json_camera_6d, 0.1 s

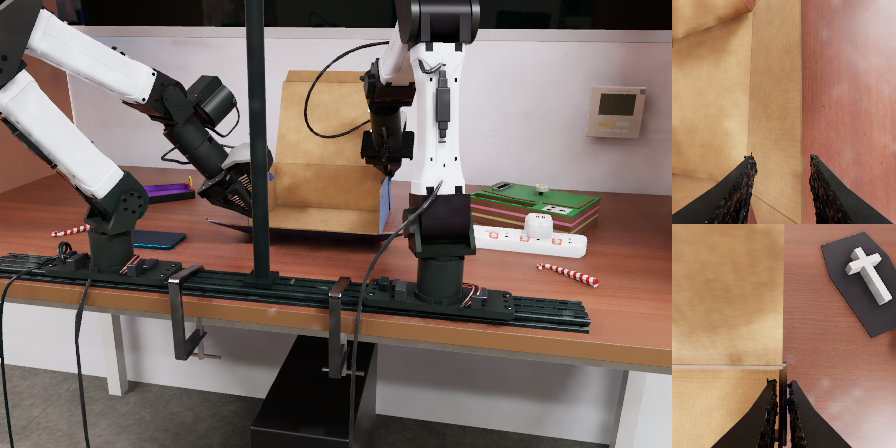R 112 -111 1212, 13 54 83, 98 5 -18, 5. L -144 -34 1016, 60 68 42, -20 63 -75, 34. Camera 367, 1 -95 -31
{"right": {"position": [0.112, -0.111, 1.212], "rotation": [0.135, -0.837, 0.530, 0.983, 0.045, -0.180], "gripper": 0.005}, "left": {"position": [-0.144, -0.034, 1.016], "rotation": [0.775, -0.367, -0.515, -0.198, 0.633, -0.749], "gripper": 0.034}}

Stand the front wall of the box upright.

{"right": {"position": [0.112, -0.111, 1.212], "rotation": [0.135, -0.837, 0.530, 0.983, 0.045, -0.180], "gripper": 0.001}, "left": {"position": [-0.146, -0.027, 1.011], "rotation": [0.775, -0.393, -0.495, -0.184, 0.608, -0.772], "gripper": 0.034}}
